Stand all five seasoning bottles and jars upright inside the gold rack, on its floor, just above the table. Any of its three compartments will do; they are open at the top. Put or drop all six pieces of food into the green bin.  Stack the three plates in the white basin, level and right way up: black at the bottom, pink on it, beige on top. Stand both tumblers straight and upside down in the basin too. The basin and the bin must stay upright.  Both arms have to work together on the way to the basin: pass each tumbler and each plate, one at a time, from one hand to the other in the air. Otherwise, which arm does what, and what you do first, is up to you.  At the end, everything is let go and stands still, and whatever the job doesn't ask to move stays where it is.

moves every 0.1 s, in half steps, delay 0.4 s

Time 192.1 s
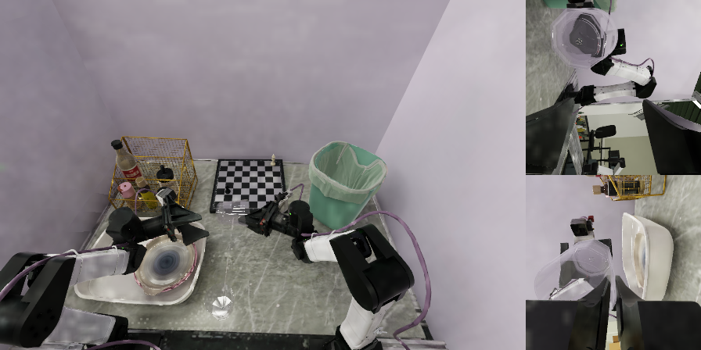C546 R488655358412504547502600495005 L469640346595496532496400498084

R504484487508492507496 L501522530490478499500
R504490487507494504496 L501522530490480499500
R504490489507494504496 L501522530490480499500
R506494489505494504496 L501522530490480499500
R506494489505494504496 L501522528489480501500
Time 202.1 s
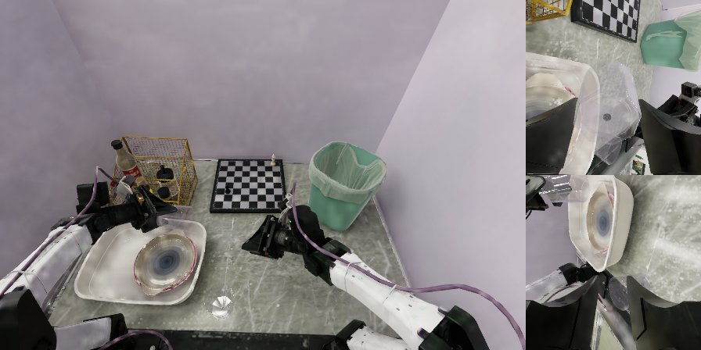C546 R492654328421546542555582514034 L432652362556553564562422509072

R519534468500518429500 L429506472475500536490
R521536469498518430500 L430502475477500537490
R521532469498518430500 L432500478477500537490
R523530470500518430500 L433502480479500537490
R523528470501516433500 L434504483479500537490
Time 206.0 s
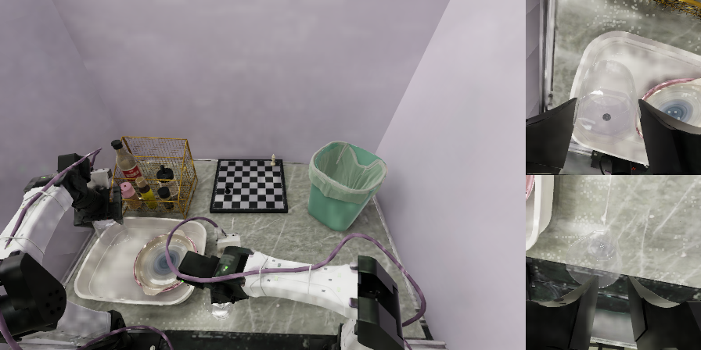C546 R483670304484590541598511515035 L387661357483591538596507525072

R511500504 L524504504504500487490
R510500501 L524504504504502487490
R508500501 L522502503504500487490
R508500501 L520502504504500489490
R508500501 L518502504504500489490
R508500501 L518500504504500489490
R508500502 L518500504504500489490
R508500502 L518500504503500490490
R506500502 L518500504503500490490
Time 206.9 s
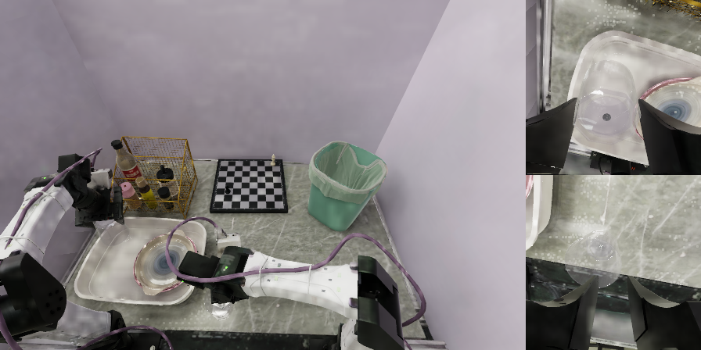C546 R483670304485590541598510515035 L388662357485591538597506525072

R504500501 L516502503503500490490
R504500501 L516502503503500490490
R504500501 L528516505509498484490
L537530508514496477490
L542556506514496477490
L542562506514498482490
L537560510517498487490
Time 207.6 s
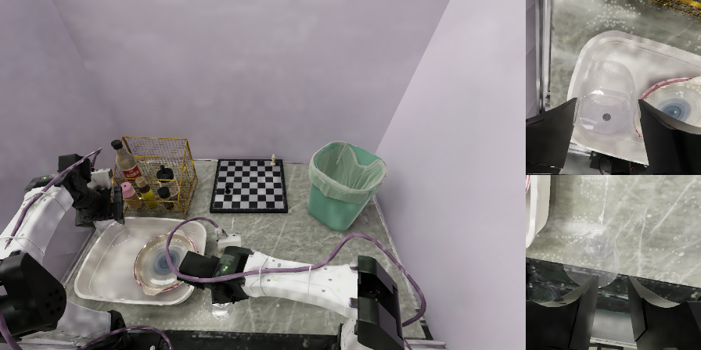C546 R484670304485590541598509515035 L388662358485591538597506525072

L535556514518500491490
R505528504499500497500 L530540518518498491490
R508556502 L525528519517498493490
R505572504499500497500 L518512521517498493490
R492568504 L517506518515498492490
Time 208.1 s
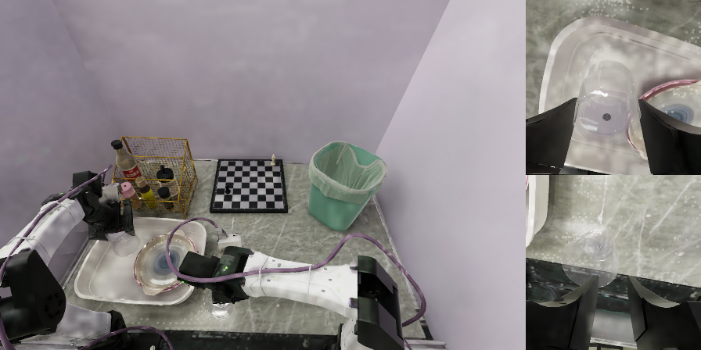C546 R484670304486590541598509515035 L393679354491593536597500526072

R477546507502500507500 L515502513513498494490
R475534506503498509500 L516500509511498493490
R477520507501498509500 L518504502505498491490
R481514506502498507500 L519508494501498490490
R482506505502498507465 L519508494501498490514
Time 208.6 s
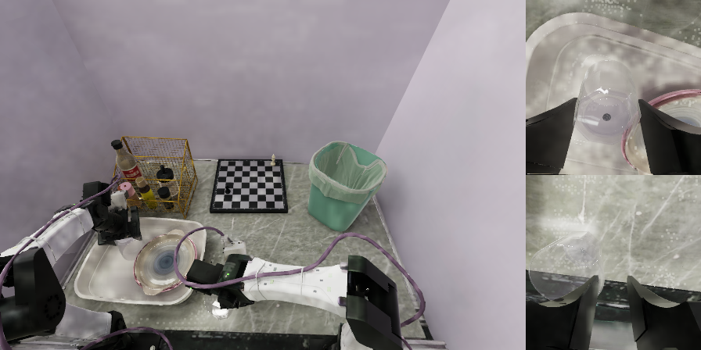C546 R489682304491591540599504514035 L395684356490591540597499526072

R484506503503498505465 L519508494501498490514
R487506502501498504477 L519508494501498490513
R491506501 L518504495501498490500
R491506501 L517500499503498490500
R492506499 L515498499502500492500
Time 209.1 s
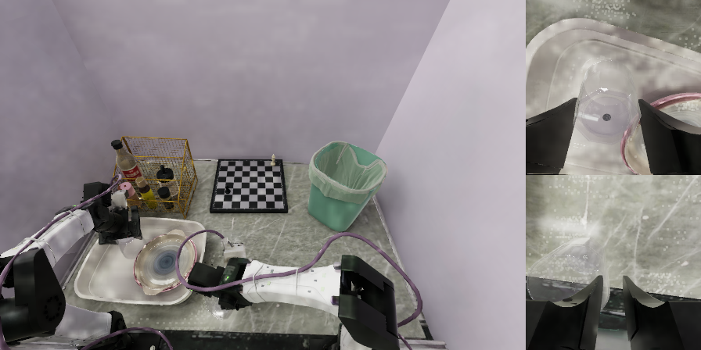C546 R487684305489591541599506513005 L395685356490591541597499526083

R492506499 L515498501502500492500
R489470503501498504496 L513458500502500492500
R486434504502498507496 L512416502504500493500
R486420504500498513496 L513388500504500493500
R483410507498498518496 L513372500506500494500
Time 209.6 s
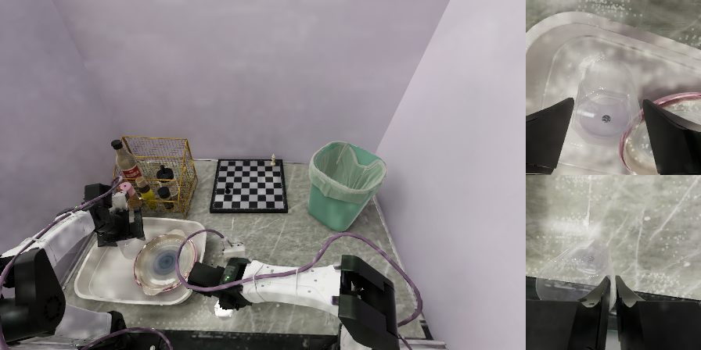C546 R487684305489591541599506513005 L396685356491591540596498527085

R485424508499496521496 L516404489502500492500
R486436510498496527496 L527426475498500480500
R484444511498494533496 L537434472498498468500
R482446522498492544496 L558442471502496454500
R482452528498492550496 L576448472508496444500
R481454532499490554496 L590460471510496438500
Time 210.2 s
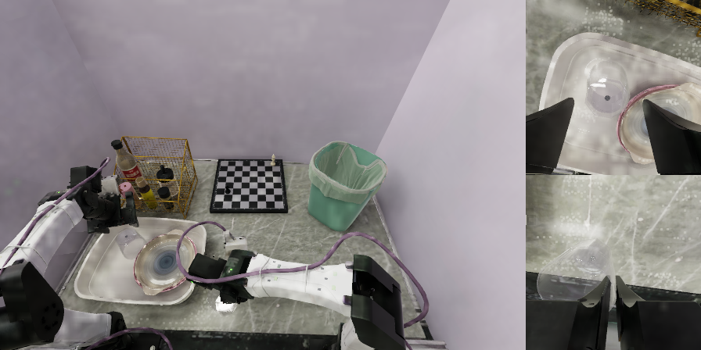C546 R488676307488590541599508511005 L395667358490589545596497527085

R472454535500488559496 L597464473513498435500
R465452537501488561496 L599472476513500435500
R460450537502486564496 L600474476513500435500
R457446541504486564496 L598470484517502434500
R455444542506484565496 L597466488519504435500
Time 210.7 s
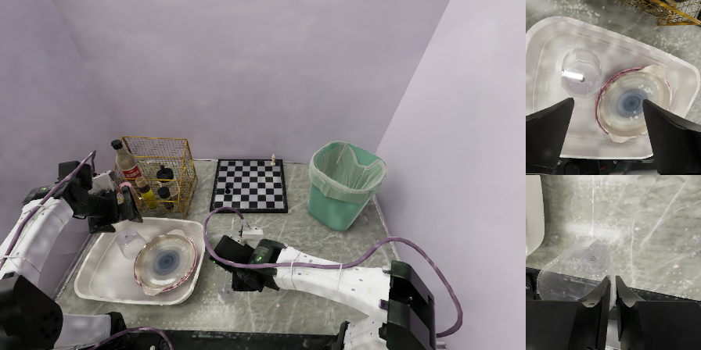C546 R492672313472587541596528507005 L406658356511586549592473527085

R454440544508484566496 L598464490521508435500
R453436546509482568496 L598462490521510435500
R451434547511482569496 L599460486521514435500
R450428549512482571496 L600458484521516435500
R448426550514482572496 L600456482519520437500
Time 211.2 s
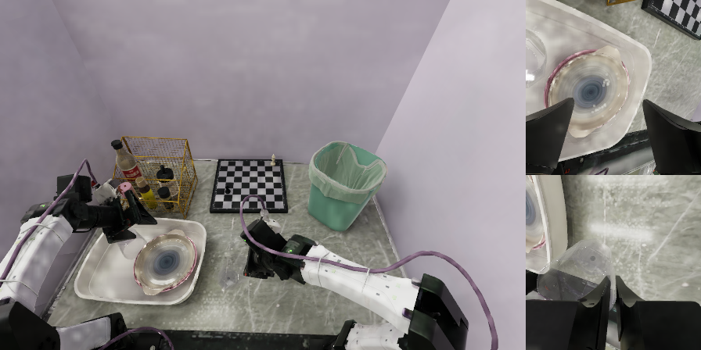C546 R494670321452578540586552501005 L421656351538575555578443524085

R450422551514484572496 L597454481519522437500
R449422553514484572496 L595452479517524436500
R451424553512486571496 L592452476514526437500
R453426554512486571496 L590448477514528437500
R457424553514486572496 L587444478514528439500
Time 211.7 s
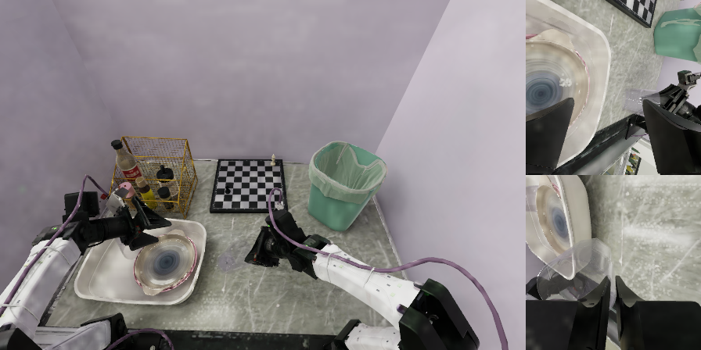C546 R494668331434562541568574497005 L437654348561554558557419515085

R461416555516488573496 L584442488512528439500
R465412554518488573496 L582440493511528440500
R467412536521486559496 L559446500511522455500
R472410529524486556496 L547450509511518459500
R474410521524486550496 L537448514514514465500
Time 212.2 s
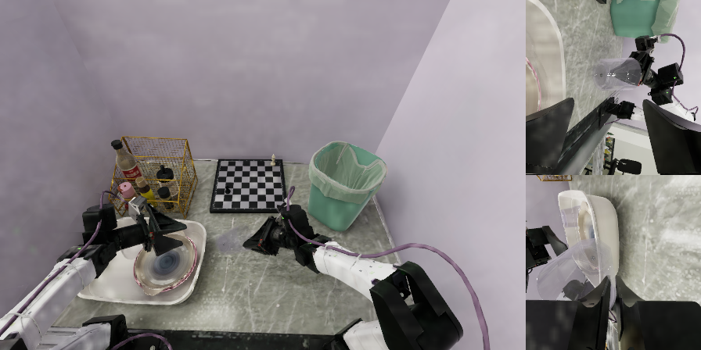C546 R492667343420542544542590491005 L454651344581528551528404508085

R480418521522486547496 L537458514511516466500
R484430516520488540496 L532468506509514471500
R486432510522486537496 L523466506511510478500
R486432504523486533496 L518466502513506487500
R489434503522486530496 L515472505511504491500
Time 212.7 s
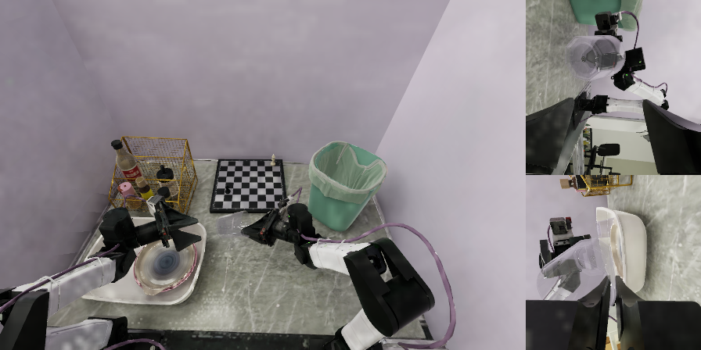C546 R490662352414521547518598490005 L464648348590508544505400507085

R491438503520488528496 L514478509508502494500
R491440503521488526496 L514484515506500496500
R491442503521488526496 L515484518
R491442501522488524496 L513482517505500497500
R490442497523488520496 L508482515505500497500
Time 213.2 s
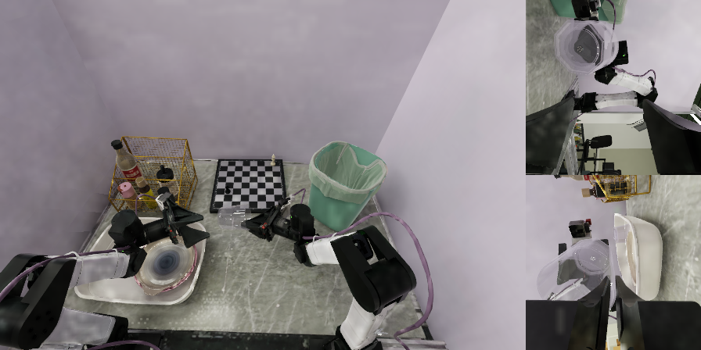C546 R490660356413510549505599490005 L468645348592499540497400504085

R490440492524488516496 L503486511
R489440490525488513496 L501486509
R489446490524488510496 L502488507
R489448490524488510496 L502488507
R489448490524488510496 L502488507
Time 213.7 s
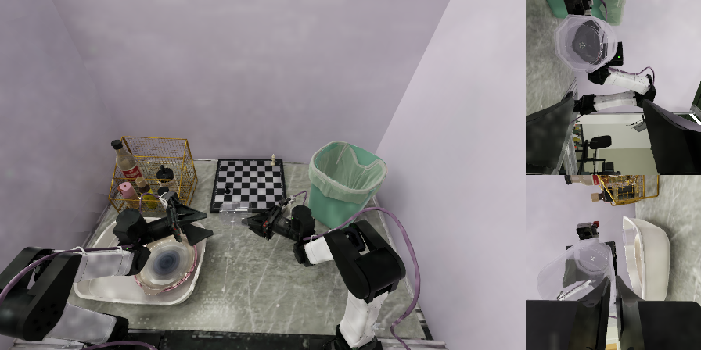C546 R490659359414504550498599488005 L470645350592498540497400504085

R489448490524486510496 L502488507
R489448490524488510496 L502488507
R489448490522488509496 L501488504
R490448491522488509496 L501492503
R490450491522488509496 L500496500
R490450491522488509496 L500496500
R489450490522488509496 L500496500
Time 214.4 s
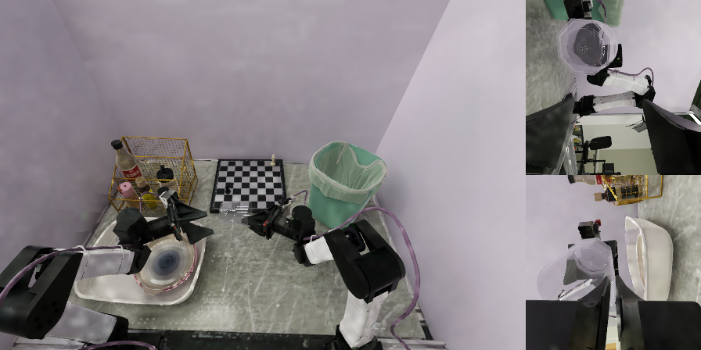C546 R490659358413503550497599489005 L470644351592497540496400502085

R490450491522488509496 L500496500
R490450491522488509496 L500496500
R489450490522488509496 L500496500
R489448490522488509496
R490450491522488509496
R490450491522488509496
R489448490522488509496
R489450490522488509496
R490450491522488509496
R490448491522488509496
R489450490522488509496
R490450491522488509496
R489450490522488509496
R490450491522488509496
R490450491522488509496
R489450490522488509496
R489450490522488509496
R490450491522488509496
R490450491522488509496
R490450491522488509496
R490450491522488509496
R492462493516490508496
R498488499506498502496
R503506505498504499496
R502506507
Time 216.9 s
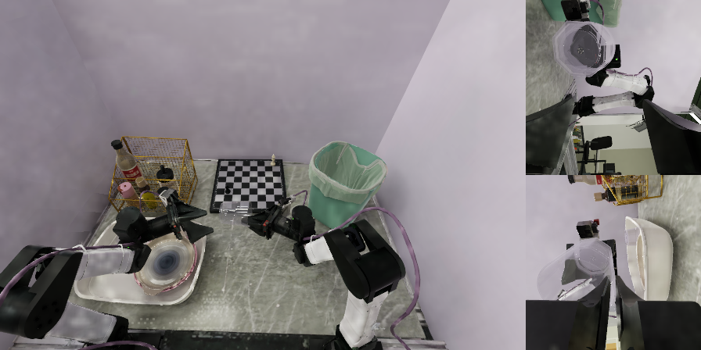C546 R490659358413503550497599489005 L470643351592497540496400502085

R503504505
R501502504
hold
hold
hold
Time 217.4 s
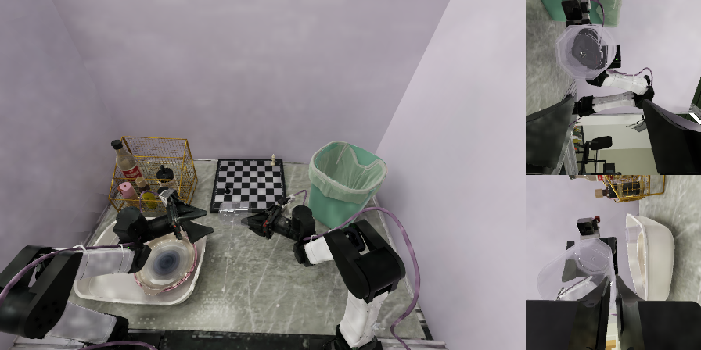C546 R490659358413503549497599489005 L470643351592497540496400502085

L507520517490504499500
L514540534478510495500
L529548547470514494500
L541548543468518496500
L536522520480516496500
L537502514490510497500
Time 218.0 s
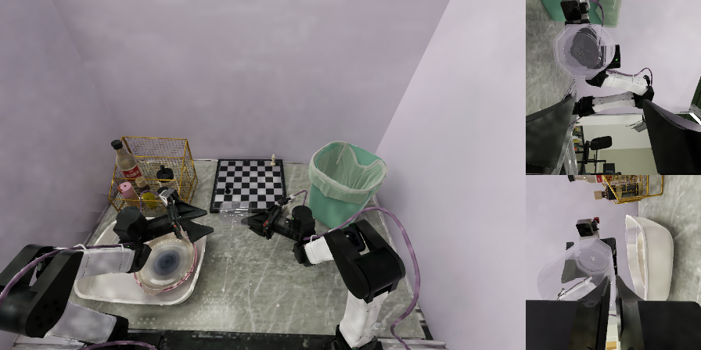C546 R490659358413503549497599489005 L471644353592497540495400504085

L534500513494506498500
L537504516
L529508516494500500500
L522512518492498499500
L517512518493496502500
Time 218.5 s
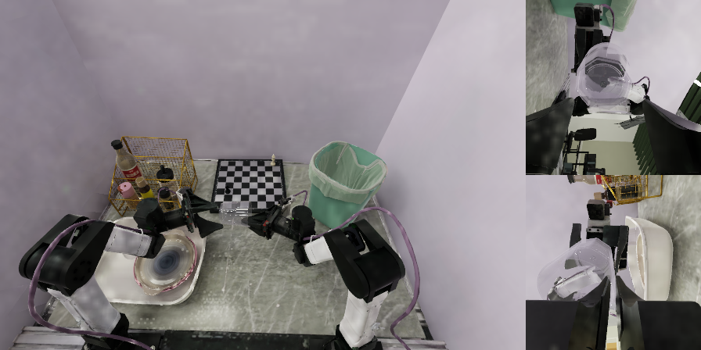C546 R490659358413503550497599489005 L477649360595499532493402516085

L518510521493496502500
L517510518493496502500
L518510516493496502500
R501504496 L518510516494496500500
R499504496 L514512515495496503500
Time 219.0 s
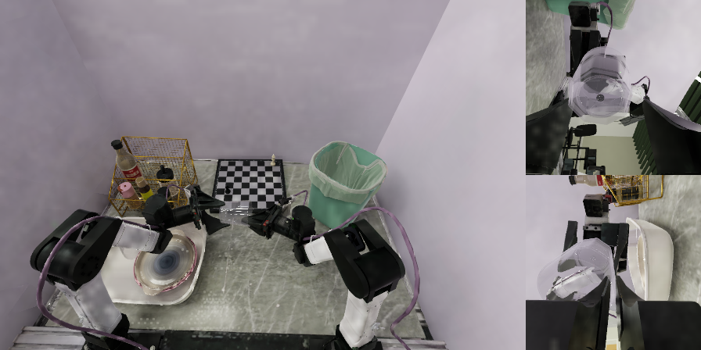C546 R490659359414503551497599489005 L482649362595498530493402516085

R499506496 L510510514496496501500
R499506496 L509510511495496503500
R501506498 L507510511496496501460
R501506498 L506510508496496501460
R501510496 L504506508497496501460
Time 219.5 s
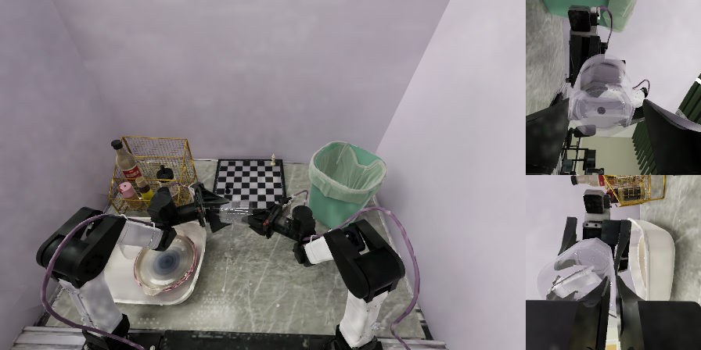C546 R490658359414502551496599490005 L485649364595499530493402517085

R499512496495498496496 L502504507497496501460
R499512496495498496496 L502504507497496501460
R499512496495498496496 L502504507497496501460
R499512496495498496496 L502504507
R499512496495498496496 L502504507
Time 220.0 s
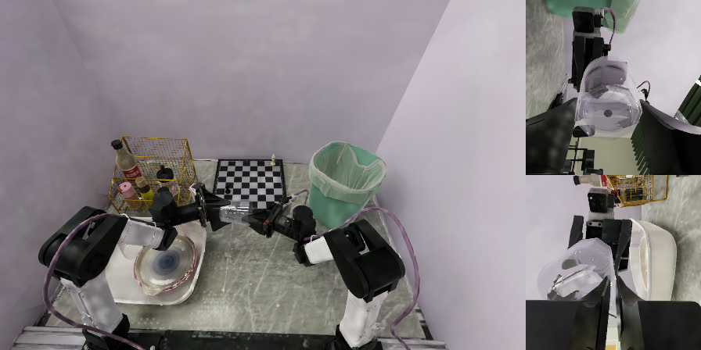C546 R490657359414501551495599491005 L485650364595499530494402518072

R499512496 L502504507
R501510496 L502502507
R501508498 L502500507
R501506498 L500500506
R499504497 L500498506
R499504497 L498498506
